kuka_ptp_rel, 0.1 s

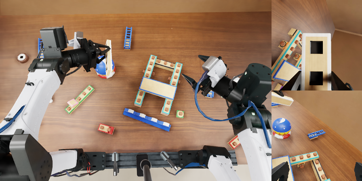R joints -6 54 40 -12 -45 -35, 303 -165 270, 72 62 -31, 70 -66 27, 80. L joints 1 89 64 -21 50 -58, 390 129 226, 45 -77 -46, 34 -33 88, 31. Camera 61 29 780, 30 -1 -95, -2 -100 0

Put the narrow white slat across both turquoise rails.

R: PTP_REL {A1 0.78, A2 0.12, A3 -0.43, A4 1.67, A5 -1.29, A6 -1.05}
R: GRIP(79.1)
L: PTP_REL {A1 -1.62, A2 -1.02, A3 -0.81, A4 0.85, A5 0.66, A6 -3.52}
L: GRIP(0.0)
